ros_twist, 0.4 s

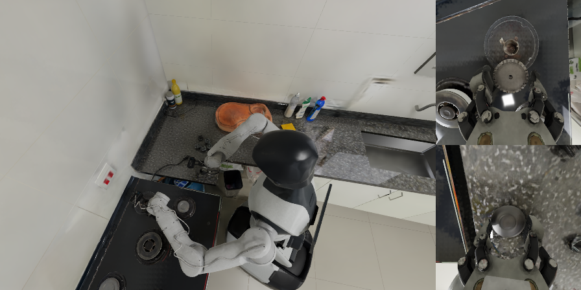R 495 -23 11, 39 17 -91, 37 -93 -1, 70. L 620 340 39, 50 6 -87, 12 -99 0, 73. Camera 122 380 1201, 27 -46 -85, -85 -53 1

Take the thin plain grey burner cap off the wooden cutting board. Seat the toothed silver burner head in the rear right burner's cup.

right_twist: {linear: {x: -0.001, y: 0.001, z: 0.002}, angular: {x: 0.01, y: 0.01, z: 0.00}}
right_gripper: {position: 0.059}
left_twist: {linear: {x: 0.000, y: 0.000, z: 0.000}, angular: {x: 0.00, y: 0.00, z: 0.00}}
left_gripper: {position: 0.056}
